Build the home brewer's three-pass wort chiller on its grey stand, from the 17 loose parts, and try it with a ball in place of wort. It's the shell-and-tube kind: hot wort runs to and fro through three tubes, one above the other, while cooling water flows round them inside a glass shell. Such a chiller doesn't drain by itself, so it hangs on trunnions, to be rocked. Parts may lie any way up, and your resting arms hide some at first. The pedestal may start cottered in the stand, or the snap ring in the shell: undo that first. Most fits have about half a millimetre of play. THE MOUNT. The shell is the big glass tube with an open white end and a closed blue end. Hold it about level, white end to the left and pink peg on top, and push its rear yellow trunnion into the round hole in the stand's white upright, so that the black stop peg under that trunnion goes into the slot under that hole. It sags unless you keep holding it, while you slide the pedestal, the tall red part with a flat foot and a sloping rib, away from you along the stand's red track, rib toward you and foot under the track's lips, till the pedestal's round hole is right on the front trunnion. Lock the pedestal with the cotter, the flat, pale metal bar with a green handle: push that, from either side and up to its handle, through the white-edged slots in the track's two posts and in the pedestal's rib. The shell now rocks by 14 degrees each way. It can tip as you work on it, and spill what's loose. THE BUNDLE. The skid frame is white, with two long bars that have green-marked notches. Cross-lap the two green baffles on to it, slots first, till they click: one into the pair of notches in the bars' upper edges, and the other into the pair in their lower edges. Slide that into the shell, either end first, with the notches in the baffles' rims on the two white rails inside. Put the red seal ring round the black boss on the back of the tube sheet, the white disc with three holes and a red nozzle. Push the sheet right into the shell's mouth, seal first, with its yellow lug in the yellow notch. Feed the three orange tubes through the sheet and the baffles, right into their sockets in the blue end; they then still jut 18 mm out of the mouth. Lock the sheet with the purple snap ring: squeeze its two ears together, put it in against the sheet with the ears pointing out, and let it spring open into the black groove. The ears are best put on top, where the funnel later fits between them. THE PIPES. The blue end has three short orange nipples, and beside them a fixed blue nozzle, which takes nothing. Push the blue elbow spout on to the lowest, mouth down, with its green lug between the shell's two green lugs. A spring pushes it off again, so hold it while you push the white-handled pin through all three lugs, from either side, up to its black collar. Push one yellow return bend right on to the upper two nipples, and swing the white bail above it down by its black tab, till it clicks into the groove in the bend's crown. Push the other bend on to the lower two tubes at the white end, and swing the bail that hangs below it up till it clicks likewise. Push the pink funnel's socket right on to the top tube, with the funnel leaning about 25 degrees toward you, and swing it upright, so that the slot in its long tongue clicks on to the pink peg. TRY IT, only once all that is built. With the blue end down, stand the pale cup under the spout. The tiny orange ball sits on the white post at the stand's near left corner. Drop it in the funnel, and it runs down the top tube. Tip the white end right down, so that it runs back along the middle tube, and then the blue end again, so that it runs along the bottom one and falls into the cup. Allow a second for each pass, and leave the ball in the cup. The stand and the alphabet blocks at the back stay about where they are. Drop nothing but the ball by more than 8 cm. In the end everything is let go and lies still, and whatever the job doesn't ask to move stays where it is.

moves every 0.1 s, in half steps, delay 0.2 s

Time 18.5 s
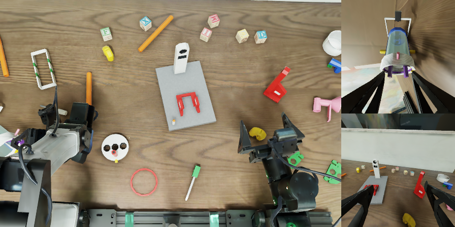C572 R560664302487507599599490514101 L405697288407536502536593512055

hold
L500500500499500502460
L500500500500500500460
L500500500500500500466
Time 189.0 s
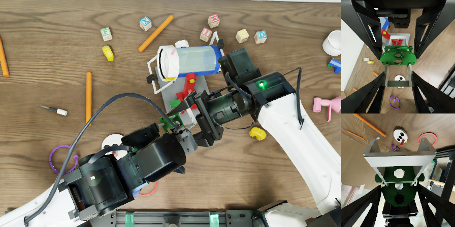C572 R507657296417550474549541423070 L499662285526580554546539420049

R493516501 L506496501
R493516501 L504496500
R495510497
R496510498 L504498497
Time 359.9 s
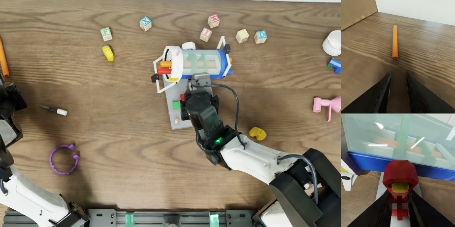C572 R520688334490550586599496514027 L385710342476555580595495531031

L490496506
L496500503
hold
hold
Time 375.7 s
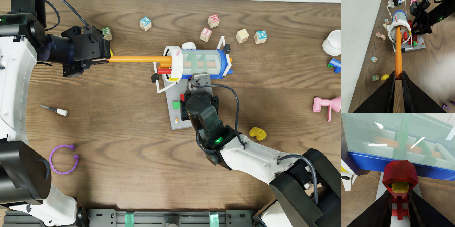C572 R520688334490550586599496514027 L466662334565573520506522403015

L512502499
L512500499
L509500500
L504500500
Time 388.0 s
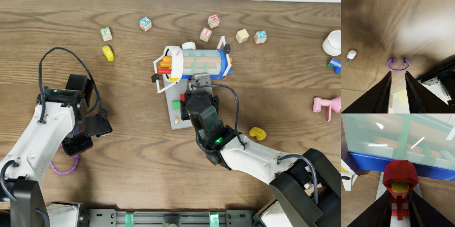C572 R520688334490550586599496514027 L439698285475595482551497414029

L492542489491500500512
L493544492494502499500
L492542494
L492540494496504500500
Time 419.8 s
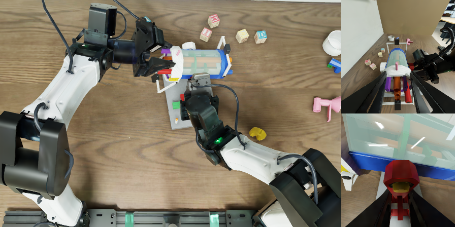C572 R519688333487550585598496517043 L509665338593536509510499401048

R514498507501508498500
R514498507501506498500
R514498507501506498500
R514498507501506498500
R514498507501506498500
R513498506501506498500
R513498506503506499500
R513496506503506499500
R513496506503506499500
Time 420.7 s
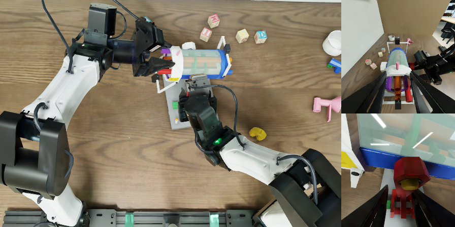C572 R519688333487551585598496517043 L508665339593536509511499401048

R513496506503506499500
R509496504
R507498503
R507498503
R505498503
R505498503
R505498503
R504500502
R504500502
hold
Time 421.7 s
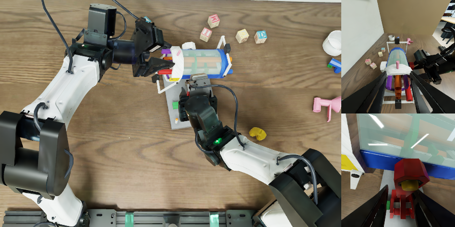C572 R519688333488550586599496517043 L508665338593536509511499401048

hold
hold
hold
R498502499 L480486504504500500500
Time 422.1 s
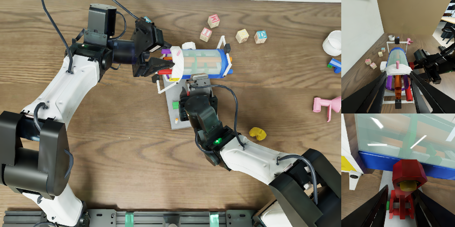C572 R519688333488550586599496516043 L508665338593536509511499401048

R498500499 L458474509508498502500
R499494488 L448466506509500500500
R501488479 L453450506517502497500
R505484471 L462450500503496499500
R503482466 L468460493483488503500
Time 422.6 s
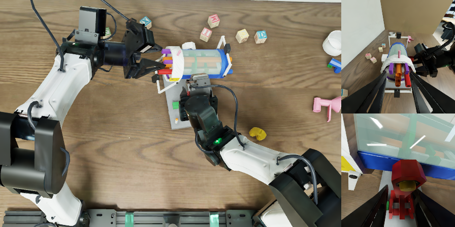C572 R520688333489550586599495515043 L500667338592539510514494401048

R505490462 L483480479463482509500
R507494461 L499494471451476514500
R509492458 L495502469441464521500
R508488455496498503500 L488512465432454527500
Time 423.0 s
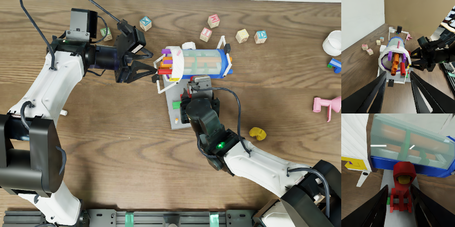C572 R520684329489549586599495515043 L496669333589545507521472406048

R500478462 L481532469429446533500
R492468470 L478548476432442536500
R484460482 L473562483436440541500
R478448496505500504500 L468568487442440543500
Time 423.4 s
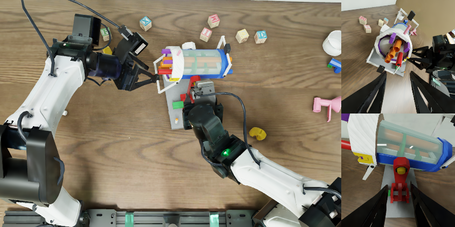C572 R521682324489552585599495516043 L495674328580560506546446429048

R478440505506502507500 L456578486446432552500
R480444504505502504500 L447590481446424558500
R482438505504502506500 L430598475447412565500
R482430505503502508500 L417594474452404573500
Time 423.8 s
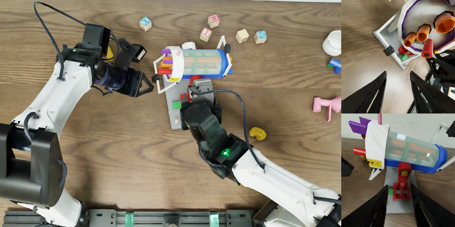C572 R519676324490552585599494515043 L492687324562578505575443465048

R491404520500510513500 L403588472461398577500
R497382534499516517500 L395580470470394581500
R527382573493532528500 L383566471486392586500
R558398605487544536500 L378552473497392590500
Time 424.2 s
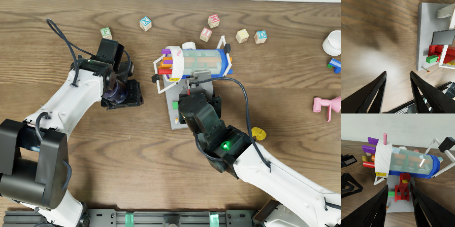C572 R518665327492554584599496512043 L482702319529596503595471515048

R575444609479548539500 L378530477515398589500
R572474596478542541500 L380512483527406588500
R563494577479534539500 L388492489540416583500
R559500568482532538500 L394478494550424581500
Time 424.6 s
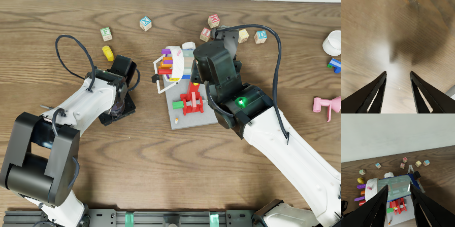C572 R532650346507560579598510483043 L467713316486599504581509558048

R570516567481534540500 L399458498567430583500
R586530572479540543500 L401444504581436585500
R607544569478546547500 L401444517585446573500
R617550567478548551500 L404448530584458562500
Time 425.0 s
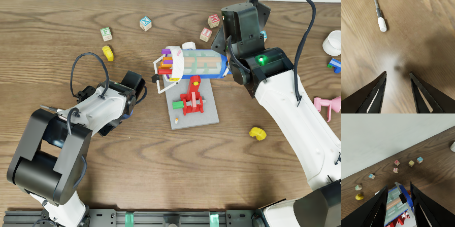C572 R549651359514570570589523460043 L452713314447584513550519585048

R622550556481550555500 L426464535562476543500
R624548548483552554500 L443478532539490530500
R623550534485552555500 L463482522521498521500
R625552526488554554500 L477482511509500518500
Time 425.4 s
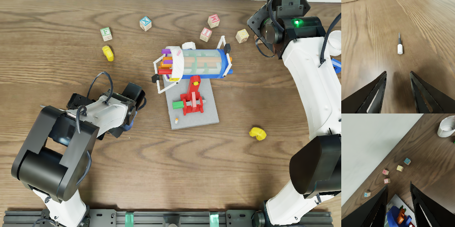C572 R575659370517581556564534431043 L440711319429565526533498594048

R629554513489554555500 L487480509504502515500
R631556505491556556500 L489480510505502513500
R630556493491556556500 L490482511504502511500
R627556485494556555500 L491482509504502511500
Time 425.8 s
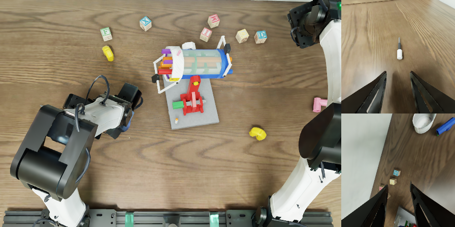C572 R603668372513588545529540413043 L438711319427563527532497595048

R623556474496558556500 L491484509505502509500
R622556467497558554500 L494488508504500506500
R618558456498560555500 L497492505
R615558448501560554500 L500496504
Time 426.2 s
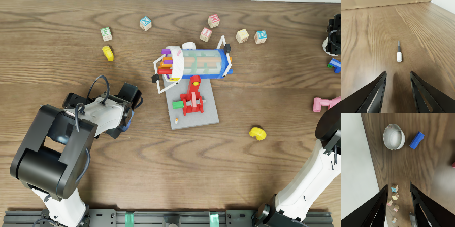C572 R631677366506593537488538408043 L437709320424559528533497594048

R589562456501550549500 L503498504
R565564471503542541500 L503498504
R520562500503524530500 L503498504
R483558523503508521500 L505498504
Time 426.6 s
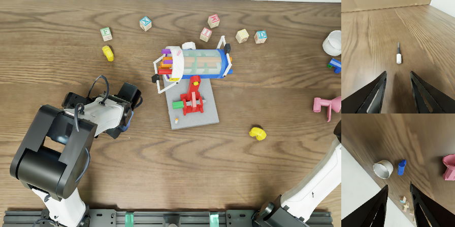C572 R654687356498593536452531418043 L436709320424558529533497594048

R470534530505500513500 L505498504
R470520521502498510500 L503500504
R471518510499498511500
R474518508500498509500
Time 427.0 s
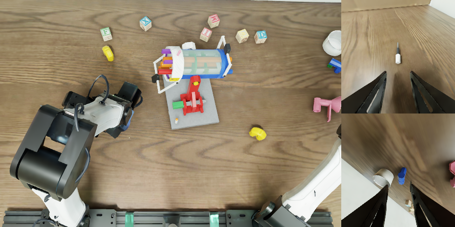C572 R654692357495592538447530421043 L437708321424558529533497594048

R477518507500496509500
R474518503498496510500
R479510503498496508500
R484510501497498505500
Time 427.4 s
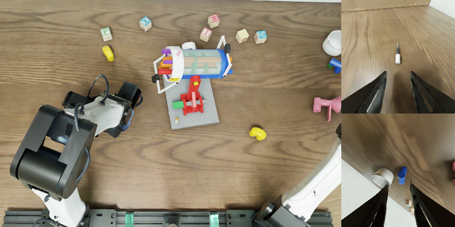C572 R653693358494592539446530421043 L437708321424558529533496594048

R493510501
R498510499
R499508497
R499506497
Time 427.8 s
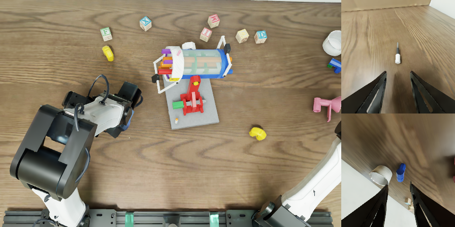C572 R651694359492592538446528420043 L437708321424558529533496594048

hold
hold
hold
R503516504496500498500 L489516504498500495481
R505536509495500497500 L477530507496500489481
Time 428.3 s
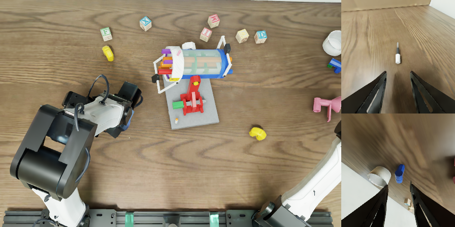C572 R651695358491592537446527420043 L437708321424558529533496594048

R504552515493500497500 L465536503493500492490
R507552519495500497500 L460540492485504499500
R510536520498500495500 L467534486483506503500
R513520519502502492500 L475526484482506505500
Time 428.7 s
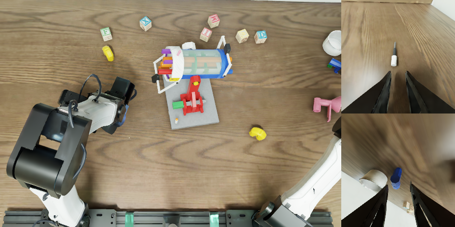C572 R650704360488594533446522419043 L433712325427561530530490595030

R514514518502502492500 L481520484485506504500
R511514519502502492500 L482518487488506503500
R509512513503500495500 L481518484489504504500
R510504511503500495500 L481518484489504504500
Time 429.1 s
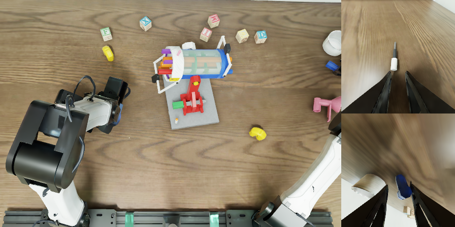C572 R650708362488594533446522419044 L431714326427562530531492595030

R511494510503500495500 L481518484489504504500
R510494507503500495500 L481518484489504504500
R510494507503500495500 L481510484490504506500
R508494506 L482502482490502511500
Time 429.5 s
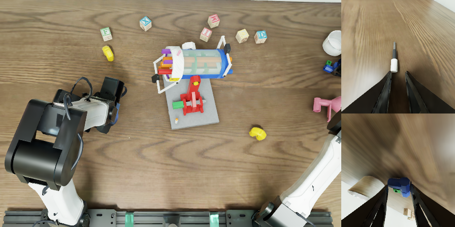C572 R650709362489594533446523419044 L429715327427561530532492594030

R509494504 L484500482491502509500
R509494504 L486500482491502509500
R507494503 L486500482491502509500
R505494503 L486500482494500508500
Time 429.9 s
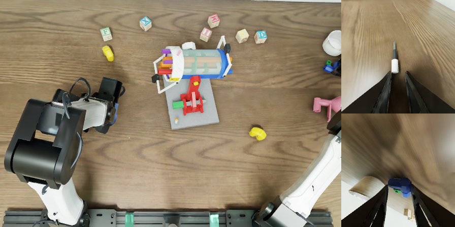C572 R650709363490594534446523419044 L428716326427561530532493594030

R503496504 L486500482494500508500
L486500482494500508500
L491500487495500506500
L494498493
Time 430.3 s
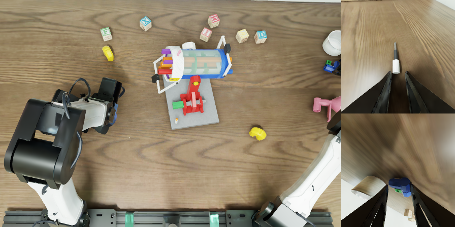C572 R651708363491594534447524419044 L427716325426561529532495594030

L497500496
hold
hold
hold
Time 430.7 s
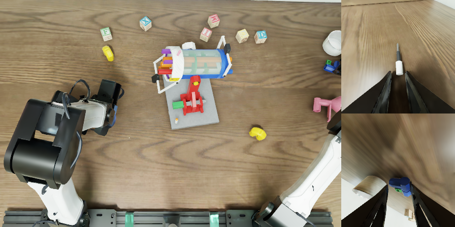C572 R651708363491593534447525419044 L426716324425559528533497594030

hold
R509462482501500498508 L500496509503496499506
R519424465502498496508 L501490516508492497506
R512390484513474477500 L499490521508490497500
R507352517530452455500 L500488524511490496500
R502332528540430435500 L497496516507492499500
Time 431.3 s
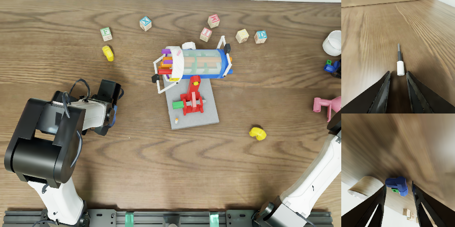C572 R650707361490594532449523417051 L426716324424560526531498595035

R491342518536418424500 L497502507503496499500
R483398503523410418500 L499502506
R480450491512408415500 L500498509
R477508474498408411500 L503498508
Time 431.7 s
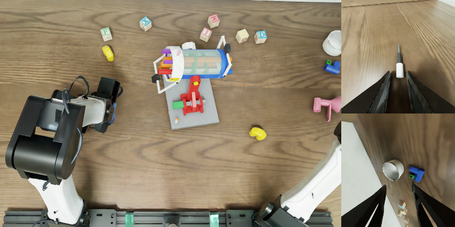C572 R652682368509583555495556417051 L425716325423559524529498596035

R476542466489410406500 L503498508
R469556454484410404500 L503498508
R465556448480412402500 L503498508
R465542443479420408500 L502498510
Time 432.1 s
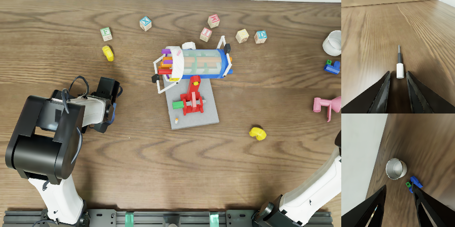C572 R648690367519576563554545429051 L424716325423559524529498596035

R465528443481428414500 L502498510
R472520456484444435500 L501498507
R477520465485460453500 L503498504
R486504478491476472500
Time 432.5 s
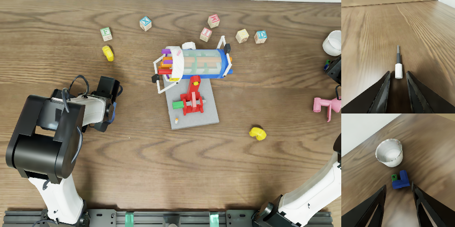C572 R640702359526571565589508455051 L425716326423559525529497596035

R490492484495486482500
R494482488498492490500
R494480490501494494500
R494480490
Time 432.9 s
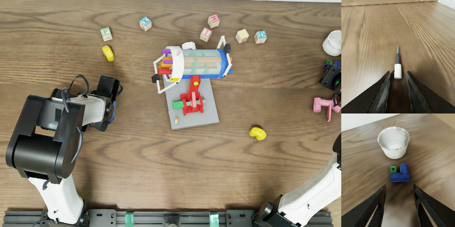C572 R640704358528571565592499462051 L425716326423559525528496596035

R494480490
R496480494
R499480497
R501490498
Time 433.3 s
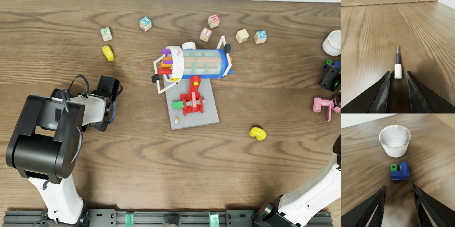C572 R639703357528571565593497463051 L425716326423559525528497596035

hold
R499504497
hold
hold
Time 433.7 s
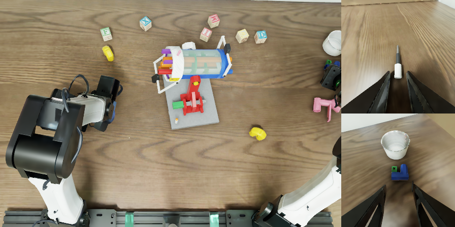C572 R639702356528570565593497463051 L425716326424560525528497596035

hold
hold
R507512512501504503523 L500500500500500500465
R514526527502506505523 L500500500500500500465
R518534533500506504510 L500500500500500500488
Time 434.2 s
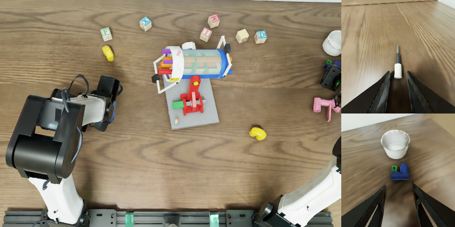C572 R639702356528570565593497463063 L425716326424560525528497596013

R519544535499506506500 L500500500500500500488
R513546528497506505500 L500500500500500500488
R511542528
R509536528
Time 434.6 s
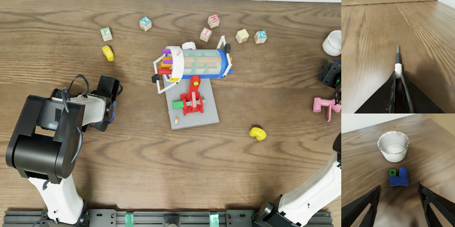C572 R641705360528570566592499461073 L425716326424560525528497596013

R507534528
R506534525
R506536525
R500526513496500498500
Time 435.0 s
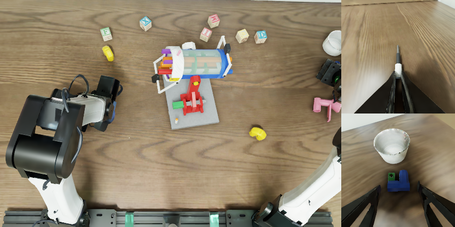C572 R642707363528570566592499461073 L425716326424560525528497596013

R496514505495496496500
R494512504495498496500
R495512502
R495512502
